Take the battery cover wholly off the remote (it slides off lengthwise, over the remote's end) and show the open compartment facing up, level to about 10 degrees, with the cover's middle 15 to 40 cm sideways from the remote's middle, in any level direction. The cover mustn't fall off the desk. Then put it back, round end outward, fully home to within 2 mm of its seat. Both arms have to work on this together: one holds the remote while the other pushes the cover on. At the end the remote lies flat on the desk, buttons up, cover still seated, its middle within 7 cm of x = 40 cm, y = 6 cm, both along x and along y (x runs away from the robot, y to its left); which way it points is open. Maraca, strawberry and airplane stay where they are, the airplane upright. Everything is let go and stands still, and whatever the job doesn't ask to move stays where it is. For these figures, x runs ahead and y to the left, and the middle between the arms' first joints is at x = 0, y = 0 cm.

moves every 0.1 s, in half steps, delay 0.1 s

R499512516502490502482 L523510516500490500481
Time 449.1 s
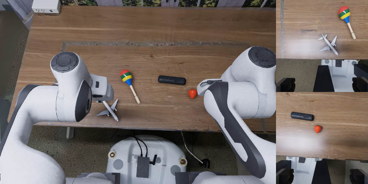C570 R576692319500600501600500503078e579608202 L454696314499600497600501499079e454607201

R497526532504480504482 L545520532500478500482
R496538543506472505500 L564530545500472500500
R494550549505468508506 L579540556498466500506
R492558553503466508500 L583544561498464498500
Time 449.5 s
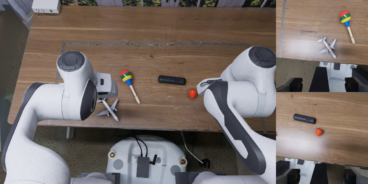C570 R576693322499600505599501512060e580607205 L458697317498600499600502508059e455606204

R492558551503466508500 L583546561496464498500
R490558553503466510500 L584546563496464496500
R489556555505464510500 L584548563498464496500
R489552555505466510500 L582546563498464496500
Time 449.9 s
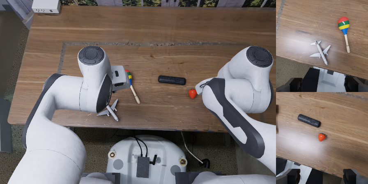C570 R576700329495600508596503528060e582604214 L469702324498600499597503525059e457603216

R489554557505466510500 L581548561498462496500
R489556559505464510500 L583550561498462496500
R489554557503466508500 L581550559498464496500
R489558557503466508500 L581552561496462496500
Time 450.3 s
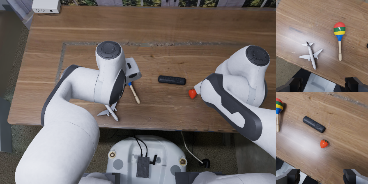C570 R574706335489599511589505545060e584602225 L480707332498600500591502541059e459601228

R489558557505466508500 L581552561496462496500
R489558557505466508500 L576552562498464498500
R489560555506466505500 L574554562498464498500
R489562557506466505500 L574558564498464500500
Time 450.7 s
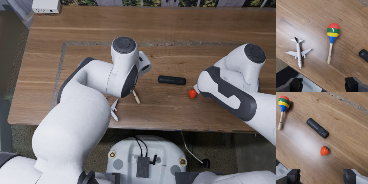C570 R573713342482598511580507559060e583601236 L491713339500600499582501557059e460601242

R488562553506466505500 L573558560498464500500
R488564553506466505500 L576560562498464500500
R490566553506466503500 L579562560498464500500
R490566551506466503500 L577562558500466500500
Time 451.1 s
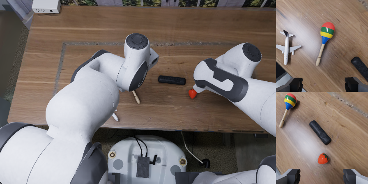C570 R571720348476596512569508572060e581602247 L501719346500600499570501571059e461604255

R488568551506466503500 L577566558500464500500
R488570551506466503500 L577568558500464500500
R488568549506466503500 L573568556500464500500
R484570546506466503500 L571572556500464500500
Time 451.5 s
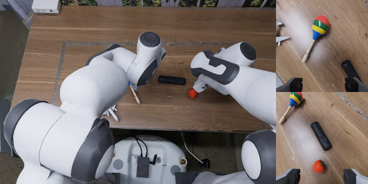C570 R569727353471595511555507583060e577604258 L511726353500600499557501582059e464609267

R480574544506464505500 L569576556500464500500
R479572540506466505500 L567576555500464500500
R479574536507466507500 L565582553500464500500
R481574534505466508500 L562584549500464502500
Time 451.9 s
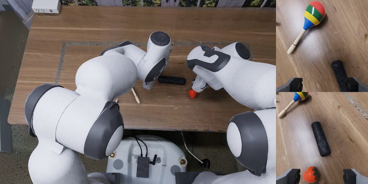C570 R566735358468594510540504591060e573608269 L521735359501600499541501591059e468616278

R480570530505468508500 L556584545500468502500
R484556523503476506500 L543566536502476502500
R486550519503480508500 L533562531502478502500
R485542515503482508500 L524556524502480502500
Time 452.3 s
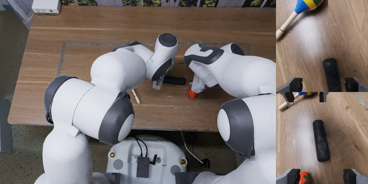C570 R564743361465593508527502596060e571612277 L528744363501600498527501596059e473623286

R485538513503482508500 L520552520502482502500
R489530511501488506500 L515540517502488502500
R493524509501492506500 L511528513502492502500
R495518506 L507518511
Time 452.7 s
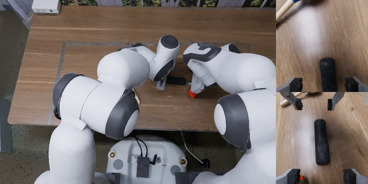C570 R563747362463593507520500598060e570614280 L530750364501600498520502598059e475627289

R495514506 L505512510
R496512504 L503512510
R494512504 L503512508
R496512504 L504512506
